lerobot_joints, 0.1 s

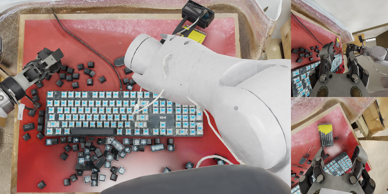R joints 34 -110 -73 -79 149 46 -25, 486 -146 135, 31 -50 -81, -64 -74 21, 87. L joints 54 -33 -36 -85 -35 -23 -20, 503 201 178, 62 -76 -20, -17 -38 91, 35. Camera 190 18 1005, 22 -2 -97, -11 -99 0
{"right_j1.pos": 33.7, "right_j2.pos": -110.0, "right_j3.pos": -73.5, "right_j4.pos": -78.8, "right_j5.pos": 149.5, "right_j6.pos": 46.0, "right_j7.pos": -25.0, "right_grip.pos": 72, "left_j1.pos": 54.5, "left_j2.pos": -32.9, "left_j3.pos": -36.1, "left_j4.pos": -85.0, "left_j5.pos": -34.6, "left_j6.pos": -22.6, "left_j7.pos": -19.7, "left_grip.pos": 29}

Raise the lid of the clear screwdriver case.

{"right_j1.pos": 23.5, "right_j2.pos": -113.5, "right_j3.pos": -76.1, "right_j4.pos": -75.2, "right_j5.pos": 152.2, "right_j6.pos": 36.7, "right_j7.pos": -40.8, "right_grip.pos": 73, "left_j1.pos": 54.5, "left_j2.pos": -32.9, "left_j3.pos": -36.1, "left_j4.pos": -85.0, "left_j5.pos": -34.6, "left_j6.pos": -22.6, "left_j7.pos": -19.7, "left_grip.pos": 30}
